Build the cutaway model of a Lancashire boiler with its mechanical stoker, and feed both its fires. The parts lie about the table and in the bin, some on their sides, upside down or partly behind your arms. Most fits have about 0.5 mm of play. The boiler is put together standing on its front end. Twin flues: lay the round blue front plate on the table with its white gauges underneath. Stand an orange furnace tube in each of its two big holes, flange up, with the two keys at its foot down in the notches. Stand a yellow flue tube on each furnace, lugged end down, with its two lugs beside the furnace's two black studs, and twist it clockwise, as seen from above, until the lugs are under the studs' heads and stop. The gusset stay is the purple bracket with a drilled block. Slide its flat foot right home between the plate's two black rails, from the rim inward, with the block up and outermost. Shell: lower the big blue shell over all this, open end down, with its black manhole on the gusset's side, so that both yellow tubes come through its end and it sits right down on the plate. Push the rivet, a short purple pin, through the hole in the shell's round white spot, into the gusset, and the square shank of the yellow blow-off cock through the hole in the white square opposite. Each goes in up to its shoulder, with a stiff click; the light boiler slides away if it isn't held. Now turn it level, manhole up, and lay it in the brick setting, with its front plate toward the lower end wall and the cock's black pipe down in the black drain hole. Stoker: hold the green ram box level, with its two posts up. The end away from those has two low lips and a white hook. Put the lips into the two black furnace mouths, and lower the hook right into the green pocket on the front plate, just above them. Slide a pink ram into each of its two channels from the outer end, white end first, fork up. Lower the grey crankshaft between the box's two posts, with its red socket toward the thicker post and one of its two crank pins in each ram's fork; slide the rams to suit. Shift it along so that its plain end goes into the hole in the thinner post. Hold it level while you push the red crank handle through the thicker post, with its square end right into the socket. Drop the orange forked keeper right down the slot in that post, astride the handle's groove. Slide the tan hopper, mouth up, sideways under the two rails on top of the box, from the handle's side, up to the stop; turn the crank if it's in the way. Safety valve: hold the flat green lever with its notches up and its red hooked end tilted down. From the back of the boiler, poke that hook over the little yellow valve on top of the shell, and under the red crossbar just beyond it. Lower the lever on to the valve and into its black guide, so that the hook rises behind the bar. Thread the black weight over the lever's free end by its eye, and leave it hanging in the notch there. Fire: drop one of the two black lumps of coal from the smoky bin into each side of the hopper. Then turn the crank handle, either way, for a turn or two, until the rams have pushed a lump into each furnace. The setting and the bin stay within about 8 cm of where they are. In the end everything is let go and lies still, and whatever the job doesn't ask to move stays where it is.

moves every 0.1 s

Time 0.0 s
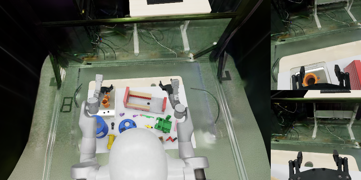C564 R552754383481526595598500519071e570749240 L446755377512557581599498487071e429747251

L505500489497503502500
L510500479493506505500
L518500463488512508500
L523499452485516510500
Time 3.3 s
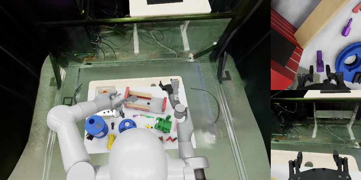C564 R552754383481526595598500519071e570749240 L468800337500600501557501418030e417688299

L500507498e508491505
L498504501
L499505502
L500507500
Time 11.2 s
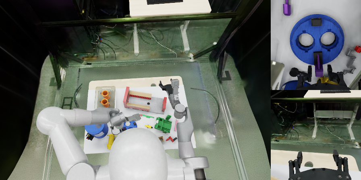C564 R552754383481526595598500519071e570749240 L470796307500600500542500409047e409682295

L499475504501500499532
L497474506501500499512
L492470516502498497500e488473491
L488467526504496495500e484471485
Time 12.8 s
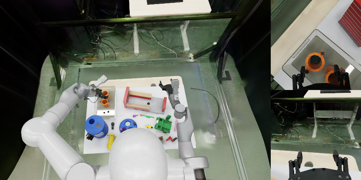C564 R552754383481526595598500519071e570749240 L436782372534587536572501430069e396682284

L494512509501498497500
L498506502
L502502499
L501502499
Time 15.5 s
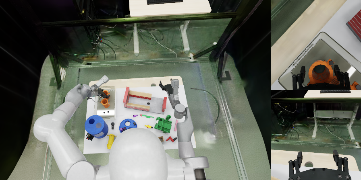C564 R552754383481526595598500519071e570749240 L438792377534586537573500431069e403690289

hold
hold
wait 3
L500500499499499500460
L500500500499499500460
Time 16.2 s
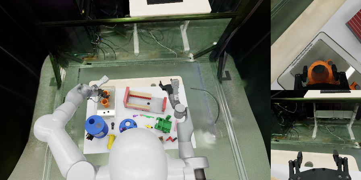C564 R552754383481526595598500519071e570749240 L439792377535587536573500432055e403691289

L500500500500500500460
L500500500500500500460
L500500500500500500460
L500500500500500500460
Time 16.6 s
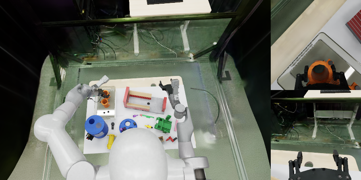C564 R552754383481526595598500519071e570749240 L439792377535586536573499432053e403690289

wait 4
L499490499
L499480500
L499470503
L500468503
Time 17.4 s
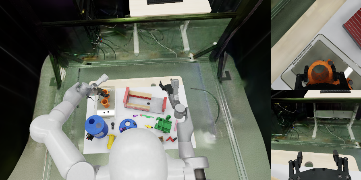C564 R552754383481526595598500519071e570749240 L439785376535587536573499432053e400686288

L501467501
L501467499
L507459493501498500490
L512451486501496500490
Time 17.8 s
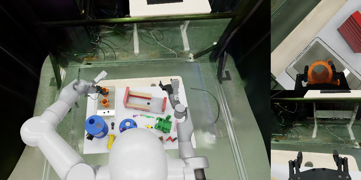C564 R552754383481526595598500519071e570749240 L441772374534587536575499433053e395680283

L524455472501494500490e475490472
L532463461501492500490e476500470
L541480449501491499490
L542493446501491499490
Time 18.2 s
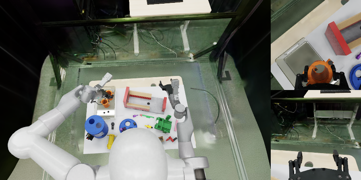C564 R552754383481526595598500519071e570749240 L453759358528586542583500445053e388678273

L542502442499491500490
L542501444499491500490
L542504444500491500490
L542507445500491500490e509521511
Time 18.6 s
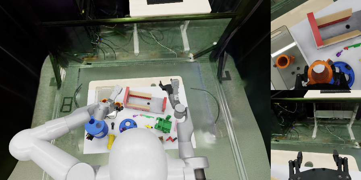C564 R552754383481526595598500519071e570749240 L469760337521586546591501459053e387683273

L536528451499493499490e514531516
L531545459499495499490
L519553469498496500490
L515550476498498500490
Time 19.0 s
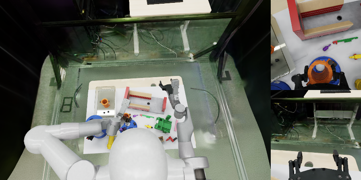C564 R552754383481526595598500519071e570749240 L481776324518586548594499466053e393695279

L505540488
L502530493
L500515499
L500506498
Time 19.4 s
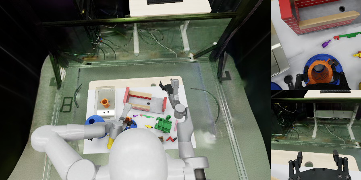C564 R552754383481526595598500519071e570749240 L482786321517587547594499467053e396700280

hold
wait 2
L499503500
L499506499499500500490
L499508499
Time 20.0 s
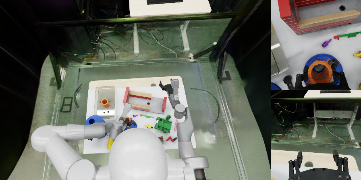C564 R552754383481526595598500519071e570749240 L481787321518587547594499467053e397701280

L500508499
L500508499
L500508499
L499505500
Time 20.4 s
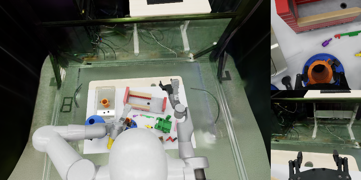C564 R552754383481526595598500519071e570749240 L481790321518587547594499467053e397702280

hold
hold
hold
L499501500500500500514
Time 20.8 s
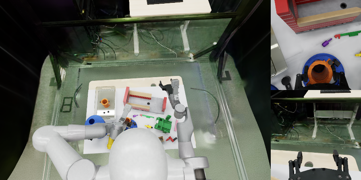C564 R552754383481526595598500519071e570749240 L482790321518587547594499466053e397702280

L500501500500500500509
L499501499500500500508
hold
hold
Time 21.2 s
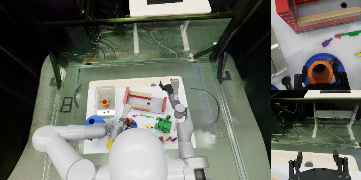C564 R552754383481526595598500519071e570749240 L481790321518587547594499466061e397702280

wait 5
L498491496500500500508
L497482491500500500508
L491477497499501501506
L486477504499503501500
